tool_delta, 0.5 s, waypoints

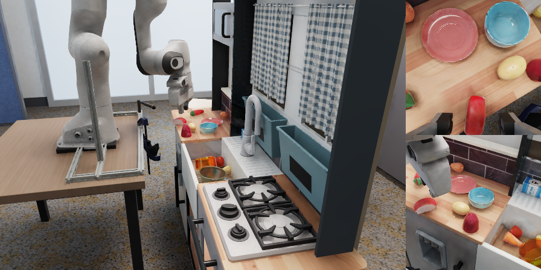R -86 424 1302, 5 100 -6, -29 -4 -96, 46. Camera 494, 0 39 92, 100 1 0

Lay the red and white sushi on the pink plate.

R477500495500501515503
